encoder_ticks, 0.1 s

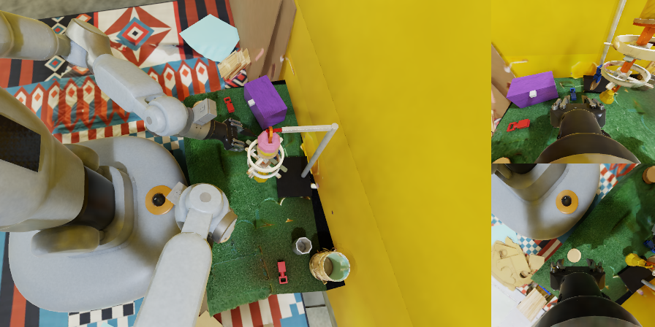R joints 20 45 -81 111 -3 -23 -66, 368 -141 68, 1 0 -100, 72 69 0, 72. L joints 47 -55 20 -112 -70 29 -59, 519 101 64, 74 -7 -67, -8 -100 2, 40. Camera 422 -247 848, 7 34 -94, 98 -19 0
2276,2560,1122,3315,2010,1784,1302,72,2586,1418,2276,777,1247,2380,1381,40

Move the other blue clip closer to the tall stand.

2276,2560,1122,3315,2010,1784,1302,72,2571,1351,2275,801,1199,2377,1245,42
